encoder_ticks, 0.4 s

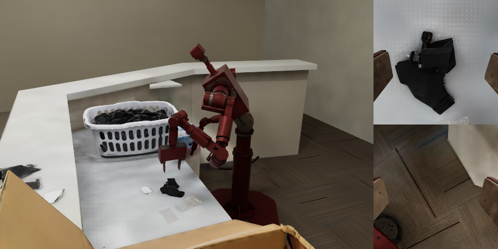R joints 117 -76 -86 -76 18 53 -9, 417 -417 -266, 31 -1 -95, 0 -100 1, 74. L joints 46 40 -99 -114 -65 115 42, 389 604 108, 9 -15 -99, -87 -48 -1, 74. Base. Camera 66 2149 933, 14 -93 -34, -99 -15 0
3382,1188,1074,1184,2253,2646,1945,74,2566,2504,922,746,1310,3351,2528,74,0,0,2048

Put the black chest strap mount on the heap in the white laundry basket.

3382,1188,1074,1184,2253,2646,1945,74,2576,2514,935,748,1337,3340,2535,73,0,0,2048
